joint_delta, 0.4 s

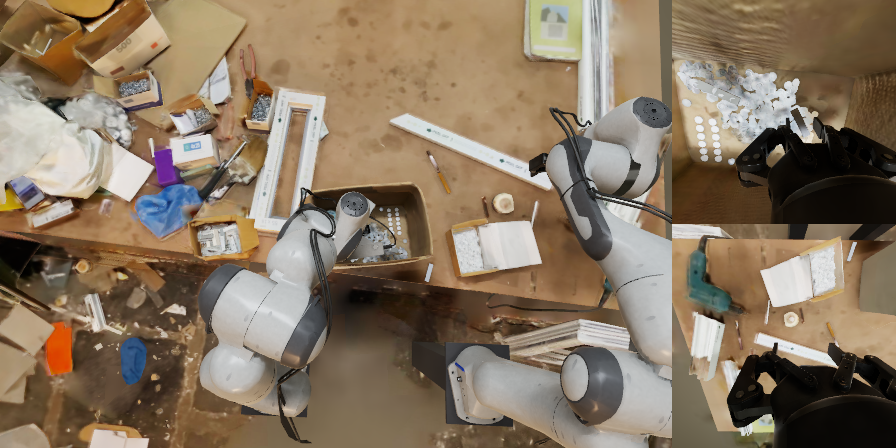R joints -9 -3 -1 -117 -1 115 -6, 529 -404 310, 0 0 -100, 8 100 0, 87. L joints -14 16 -11 -144 5 155 -44, 386 113 22, -9 3 -100, -21 98 5, 45. Camera 174 135 1285, 20 1 -98, 4 -100 0

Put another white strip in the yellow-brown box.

R500500500500500500500501 L501508501500499511503460
